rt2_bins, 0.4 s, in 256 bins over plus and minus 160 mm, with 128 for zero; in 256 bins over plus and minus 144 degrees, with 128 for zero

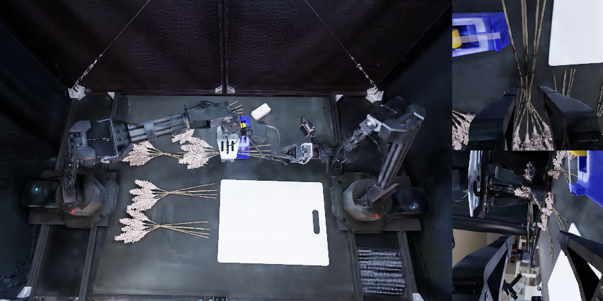R 133 -161 117, -2 100 2, 18 2 -98, 51. L 140 -13 130, -11 -7 -99, -99 -2 11, 20. Camera -168 -18 971, 34 1 -94, 2 -100 0

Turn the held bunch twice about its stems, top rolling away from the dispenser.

0 129 142 129 128 136 128 128 126 128 129 128 128 128 255
